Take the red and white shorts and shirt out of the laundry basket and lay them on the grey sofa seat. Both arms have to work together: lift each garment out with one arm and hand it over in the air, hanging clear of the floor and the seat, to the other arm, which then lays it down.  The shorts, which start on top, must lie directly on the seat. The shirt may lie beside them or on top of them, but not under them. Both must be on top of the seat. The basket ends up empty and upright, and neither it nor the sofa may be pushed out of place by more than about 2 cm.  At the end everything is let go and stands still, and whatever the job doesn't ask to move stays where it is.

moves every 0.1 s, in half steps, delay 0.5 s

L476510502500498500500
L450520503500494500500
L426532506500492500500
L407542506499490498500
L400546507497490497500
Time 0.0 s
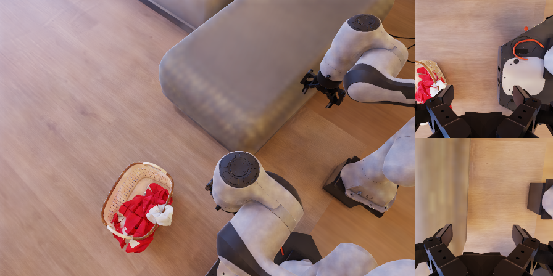C565 R598699377502600499576498434085e686612301 L515694283501600498575499434085e603606207

L396548508496492498500
L396546508496492498500
L397546509496494498500
L397544509496494498500
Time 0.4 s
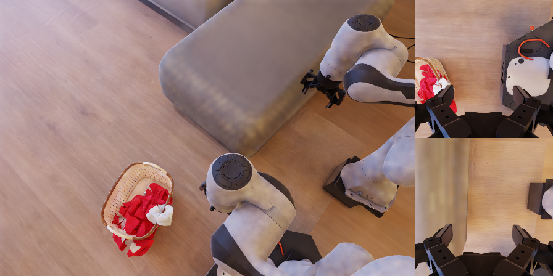C565 R598699377502600499576498434085e686612301 L508696284499600500578501437085e599604211

L396544508497494500500
L396544508497492500500
L395546506497492500500
L396548508497492500500
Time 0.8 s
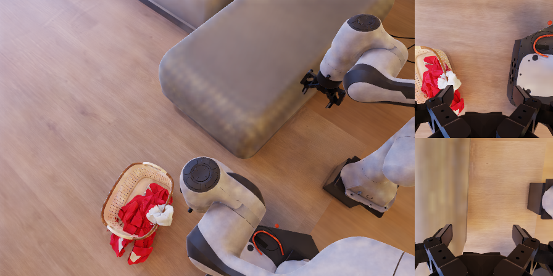C565 R598699377502600499576498434085e686612301 L495702285500600500581500442085e588600220

L396548508499494498500
L397548509499494498500
L396548511499492498500
L397548512500492497500
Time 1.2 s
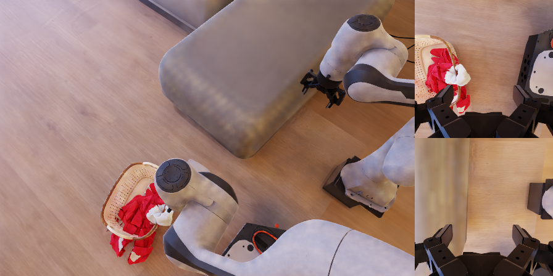C565 R598699377502600499576498434085e686612301 L483707286500600500584500446085e577598227

L397548515500492497500
L397550515500492497500
L397550515502492499500
L398554516502492499500
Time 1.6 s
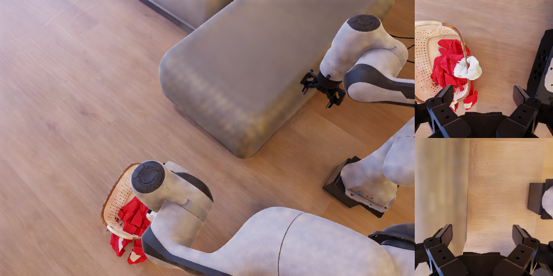C565 R598699377502600499576498434085e686612301 L467713287499600499587500451085e563600236

L400556515502492499500
L401558514502492499500
L405564513
L415568512
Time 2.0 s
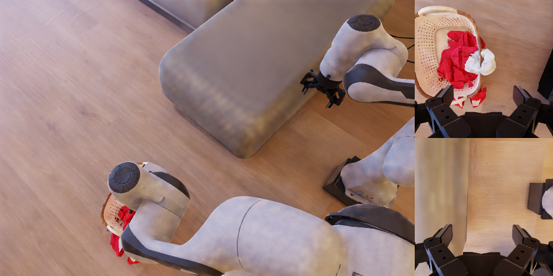C565 R598699377502600499576498434085e686612301 L454719288499600499589500455085e552603243

L427566510502498499500
L440560510
L454544508
L464536507
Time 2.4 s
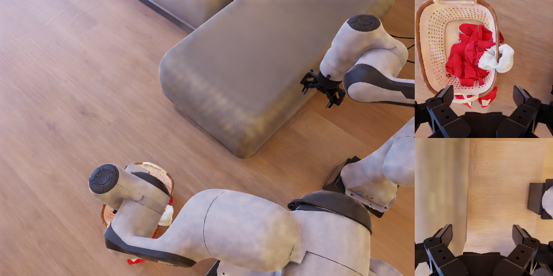C565 R598699377502600499576498434085e686612301 L441726289499600499592500460085e541609249

L471532506
L474530507
L478528505
L480528504
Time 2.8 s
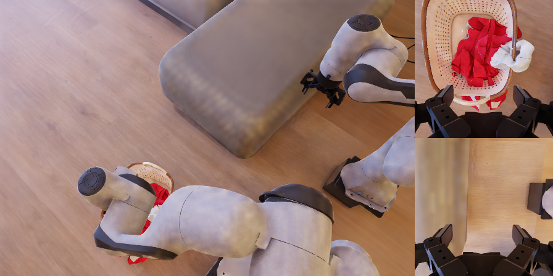C565 R598699377502600499576498434085e686612301 L433734290500600499592500461085e533615252

L480528504
L480528504
L483526504
L485520505
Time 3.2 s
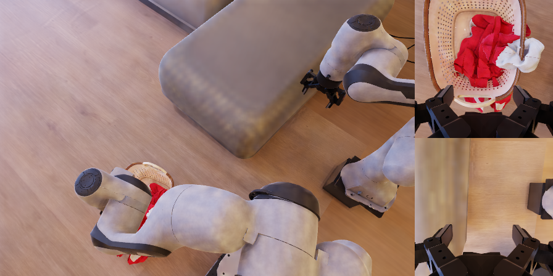C565 R598699377502600499576498434085e686612301 L430737290500600499592500461085e529618254

L488516505
L491512505
L493510504
L493510504
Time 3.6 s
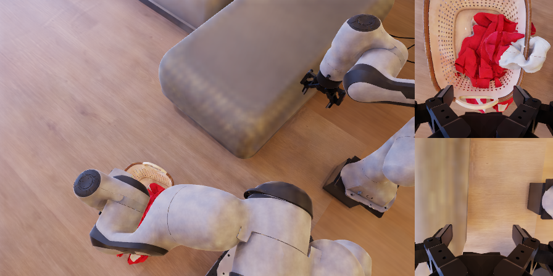C565 R598699377502600499576498434085e686612301 L429739290500600499592500461085e527619255

L494510505
L494510502
L497508503
L498504501
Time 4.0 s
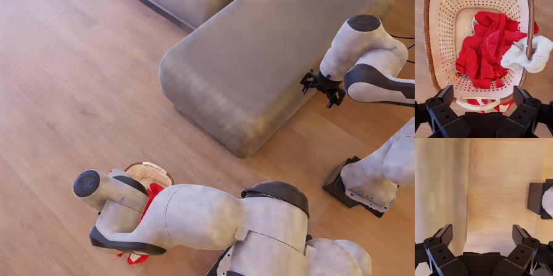C565 R598699377502600499576498434085e686612301 L428740290500600499592500461085e527620255

hold
hold
hold
hold
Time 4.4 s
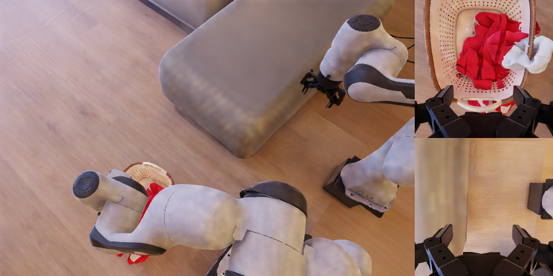C565 R598699377502600499576498434085e686612301 L428741290500600500592500461085e526621255

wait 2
L502528506
L502556514500504500500
L502558514
L502576517500504500500
L499586517500506500500
L497592518500506500500
L495570515
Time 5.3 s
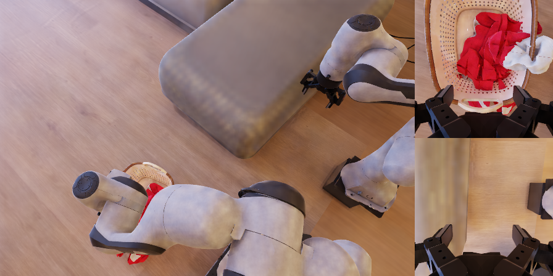C565 R598699377502600499576498434085e686612301 L427743291500600500592500460085e525622256

L492574515500504500500
L492576515
L490588516500504500500
L492570512
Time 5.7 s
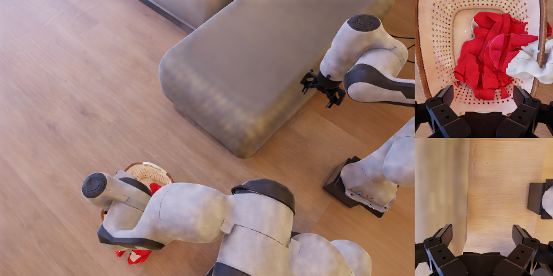C565 R598699377502600499576498434085e686612301 L428753293500600500591500458085e522626258

L491574508
L490572506
L490570503
L491558505
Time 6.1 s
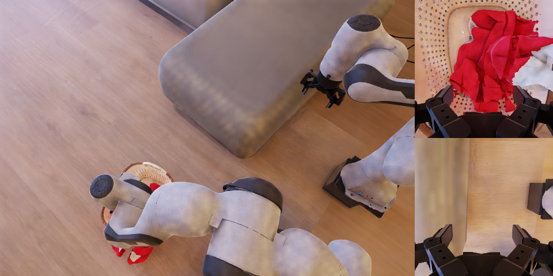C565 R598699377502600499576498434085e686612301 L429764295500600500590499456085e518632261

L491552505
L491542505
L491536505
L491526505
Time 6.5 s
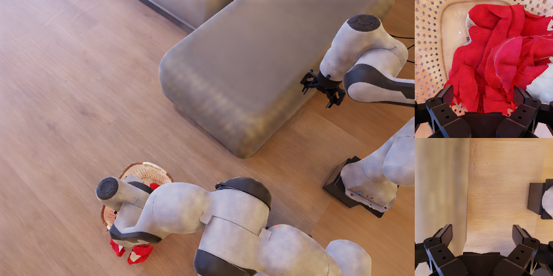C565 R598699377502600499576498434085e686612301 L429775296501600499590499456085e514639263

L493524504
L494522505
L495522504
L495524504
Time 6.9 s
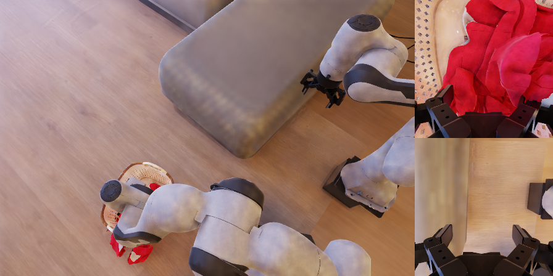C565 R598699377502600499576498434085e686612301 L429783296501600499590499456085e511644264

L495524504
L494522502
L494516502
L495512504
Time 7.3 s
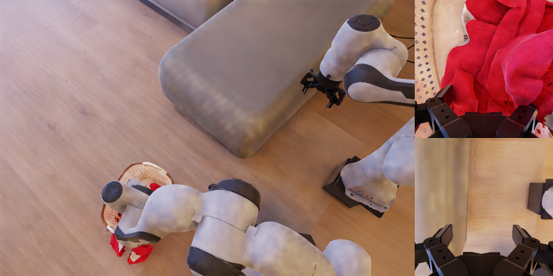C565 R598699377502600499576498434085e686612301 L428786296501600499590499456085e510647264

L497508503
L497506503
L498506501
L498506501
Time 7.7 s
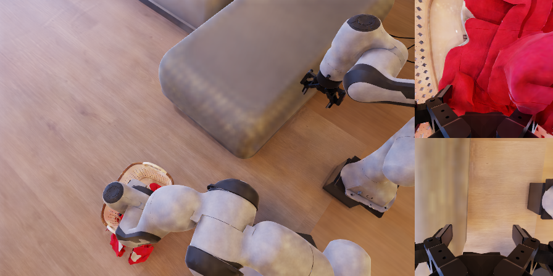C565 R598699377502600499576498434085e686612301 L428789296501600499590499456085e510649265

L498506501
L498504501
hold
hold
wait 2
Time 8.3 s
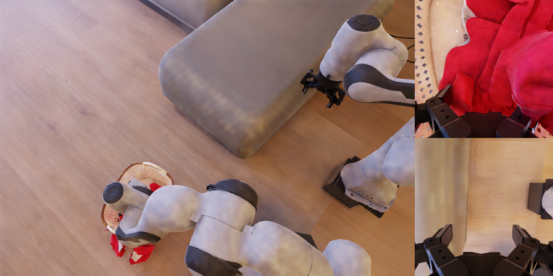C565 R598699377502600499576498434085e686612301 L428789296501600500590499455085e509649265

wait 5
L501502502500502500460
L501502502500502500460
L502502499500500500460
L505504496500500500460
L507504496499500498460
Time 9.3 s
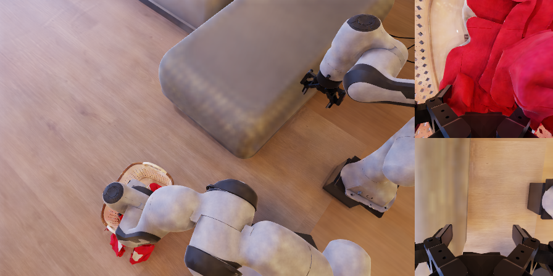C565 R598699377502600499576498434085e686612301 L427790296500600500589499455085e509650265

L509508495499500498460
L510510494499500498460
L512510495499500498463
L509508495499500498472
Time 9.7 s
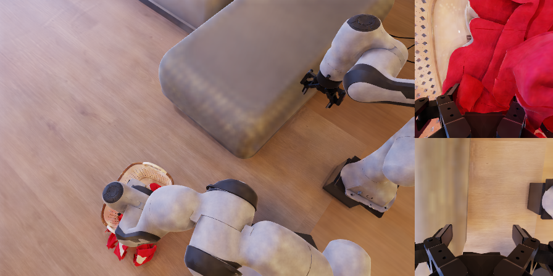C565 R598699377502600499576498434085e686612301 L427789297500600500589501455055e509650265

L507502496500500500480
L504500499500500500484
L501498502500500500485
L500496503500500500486
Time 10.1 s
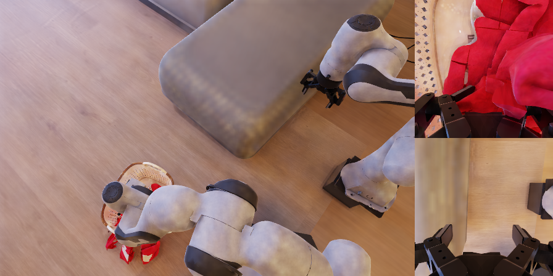C565 R598699377502600499576498434085e686612301 L427789297500600500589500455024e509650265

L498496501500500500486
L498496501
L498496501
L498496501
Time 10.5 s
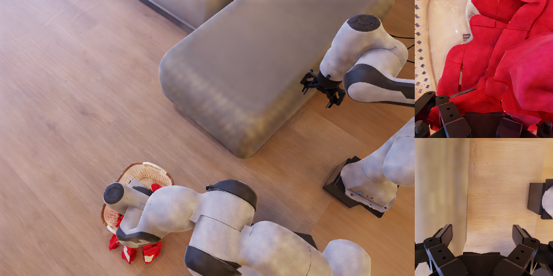C565 R598699377502600499576498434085e686612301 L428790296501600500589499455014e509650265

L498496501
L498496501
L498496501
L498496501
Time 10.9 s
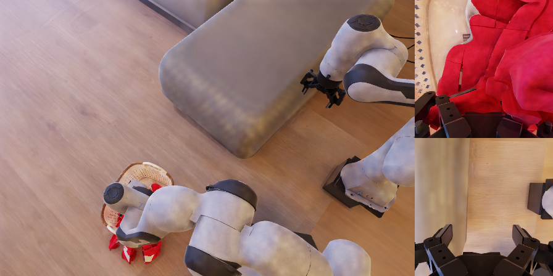C565 R598699377502600499576498434085e686612301 L428790297500600500589500455014e509650265

L498496501
L498496501
L498496501
L498496501
L498496501
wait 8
R486498496502494506500 L501474502
R472498495503488510500 L503450503
R448496489507476520500 L503426503
R432494482508466528500 L507410502
R431496478508464530500 L511398498
R438500477505466530500 L516394494
R446502478504470529500 L521392490
R466504482501478520500 L520422486
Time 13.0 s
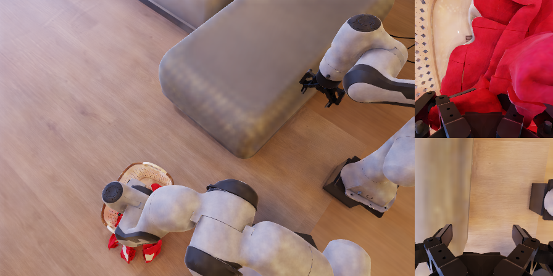C565 R595699378499600501578502438085e687612302 L427786298500600500589500455014e510647264

R469504482501480520500 L521424485
R464502483503478521500 L520422483
R459502483504474526500 L520412483
R469502482501478520500 L517426483494500502490
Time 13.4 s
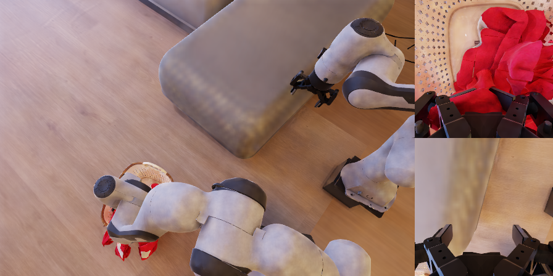C565 R586697376487599505586514451085e689612304 L426774300501600502589500455014e513641263

R469504482501478520500 L518420484494498502490
R466502482501476523500 L521416485493494501490
R460502481504474526500 L522410489494492500490
R470502484501480520500 L521426487493494501490
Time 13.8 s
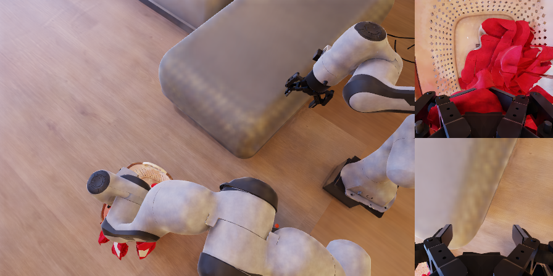C565 R579697375477597505590524462085e691613306 L426760301501600502589500454014e517633261

R469502482501478520500 L527428495493488498490
R466502482503476521500 L535428504492482497490
R462500483502474524500 L543424513493476495490
R470504484501480520500 L535440510493480498490
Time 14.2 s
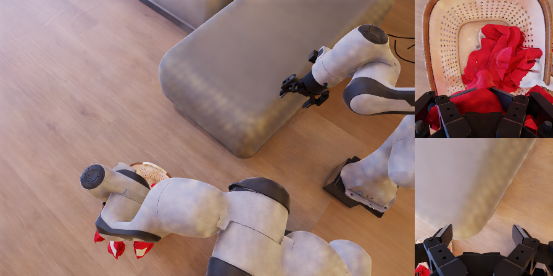C565 R575696374469595505591531472085e693613308 L427750301501600502589500454014e521628259

R466504485503478521500 L538442517492474497490
R460504484504474523500 L545448525492468494490
R460504484504474523500 L546452526492466494490
R454506484505470525500 L550452536493460492490
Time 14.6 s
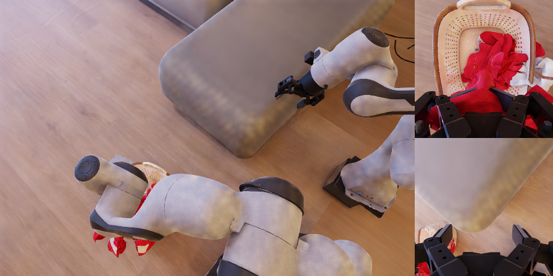C565 R569695372458591503590542484085e694613312 L431737304504600502592497460014e526622258

R450506485505468527500 L552454545494456490490
R456508488504472523500 L543462537495462491490
R454508487504472523500 L544462542497460490490
R450508488507470523500 L546460545497456490490
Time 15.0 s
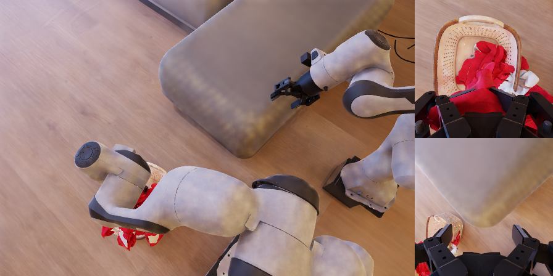C565 R564694371449586500586551496085e696613318 L437729309507600501596493471014e531619258

R457506490505474522500 L540466540498462491490
R453506488507472523500 L543462544498460491490
R450504491508470525500 L547460549499458490490
R454502492507474523500 L541464541498462491490
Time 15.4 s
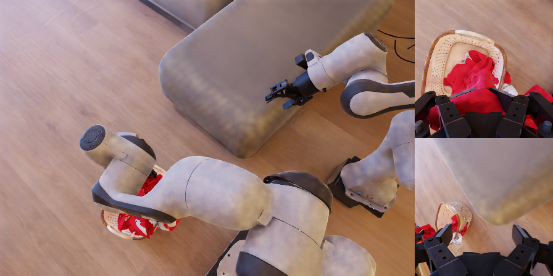C565 R557693369439579494579561510085e697613327 L445723317513599501599488489014e534617259

R450498491507472523500 L543460544499460490490
R447494490507470526500 L549458548499456490490
R454492489505474525500 L541464541501460492490
R450490488504472526500e481534595 L546462545502460490490
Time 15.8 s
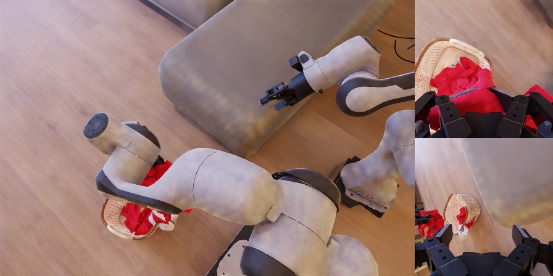C565 R552693367432573489570568521085e696614337 L451719323517598503598483505014e536616260

R449488486505468527500e481542601 L550460549502456490490
R454488487504472526500 L544466542502462490490
R450488488505472527500 L549464545502460490490
R447486485505470530500 L555462548502458490490
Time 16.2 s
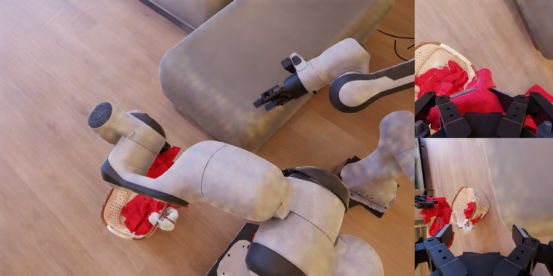C565 R544694366426565481557575535085e693617352 L459713332522597507594477524014e539614261

R453488485504474526500 L550468539502462490490
R444486484504470529500 L550470536502464490490
R439486484506466532500 L549472532502464490490
R429484482507460536500 L534482518500472494490
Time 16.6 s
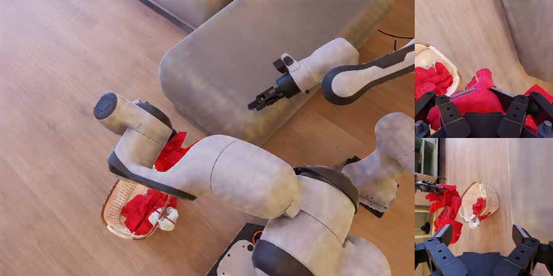C565 R538693365424559473544578544085e690621363 L465708339525596513588472538014e541613261

R428486480507460536500 L522490505500480497490
R442488481502466530500 L510498497499486498490
R450488485501470526500 L505502493500490500490
R458488488501474523500 L503504492500492500490
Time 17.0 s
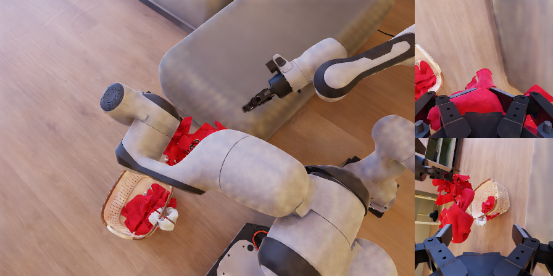C565 R530692363421550463526581553085e685629376 L473702348527594519578467553014e544611261

R462490490501478520500 L502504493500492500490
R468492490502480517500 L500502494501494502490
R471496491502482514500 L499500496
R478498493501486510500 L499498496
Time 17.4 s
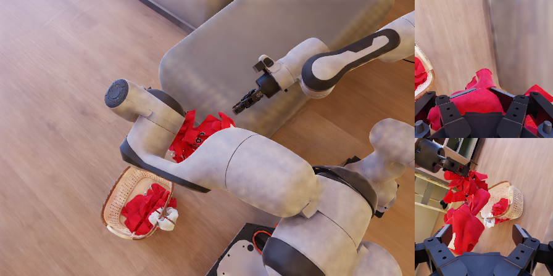C565 R521691360422540452505580559085e679639388 L475701350528594520575466557014e546611260

R481498493501486510500
R481498493501486510500
R478500493501486510500
R481500493501488510500
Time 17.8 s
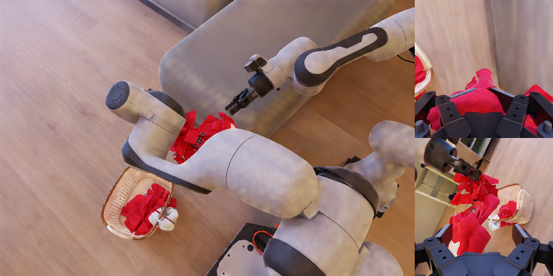C565 R517690359423536447495579561085e675644392 L475701349527594521573465559014e546610260

R485502495499490508500 L500502503
R490502495500492506500 L500502503
R493502495498494504500 L500502503
R495502497
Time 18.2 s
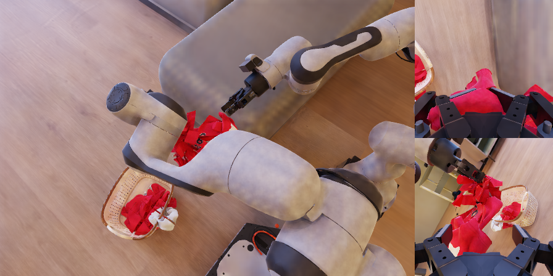C565 R515689359425534443489579561085e673647394 L475701348527594522573466559014e547610259

R496504495
R497504497
R497502497
hold
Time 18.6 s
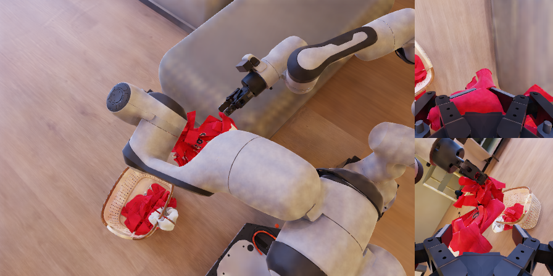C565 R513689359425532442486578561085e671649396 L475701348527594522573466559014e547610259

hold
hold
hold
hold
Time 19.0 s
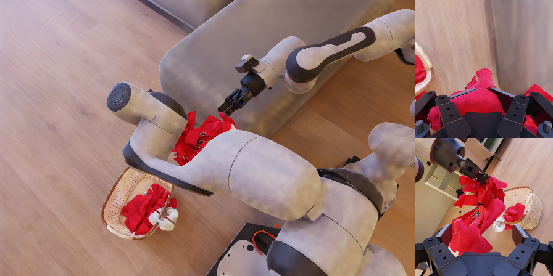C565 R513689358426531440484578560085e671650397 L476701349527594522573466559014e547610259

hold
R483508486
R465518469
R445528452
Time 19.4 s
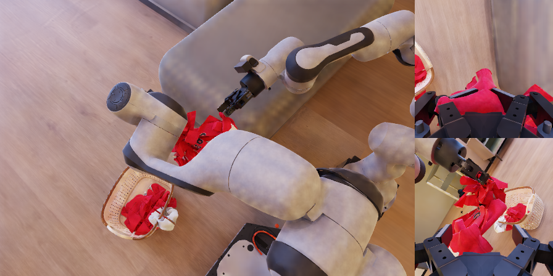C565 R512689358426530440483578560085e670651397 L475701349527594522573466559014e547610259

R429534442
R432532448
R430530452
R434526460
R451518476500506503500
R455514481500506503500
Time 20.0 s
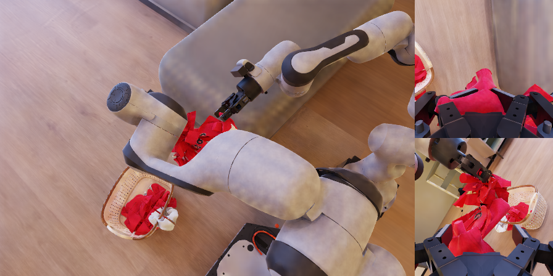C565 R508692352428531438483578560085e663652398 L475701349527594522573466559014e547610259

R457512484500506503500
R459512486498506501500
R464510489498506501500
R468508490498506501500
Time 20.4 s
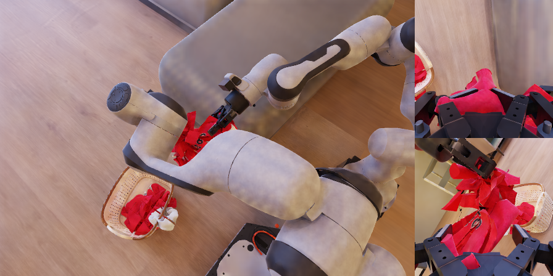C565 R499696344428532438483578560085e652653399 L475701349527594522573466559014e547610259

R471506494500506503500
R475504495500506503500
R476504497500506503500
R479504497500506503500
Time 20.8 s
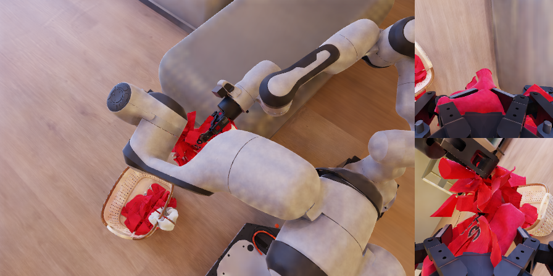C565 R494699340428532438483578560085e645655398 L475701349527594522573466559014e547610259

R479504497498506501500
R480502499498506501500
R484500503500506503460
R487498506500506503460
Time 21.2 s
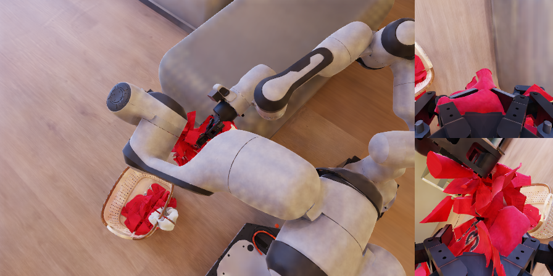C565 R490700337428532438483578560085e640656398 L475701349527594522573466559014e547610259

R491496508501506502460
R492496509501506502460
R494496511501506502460
R493496514501508502460
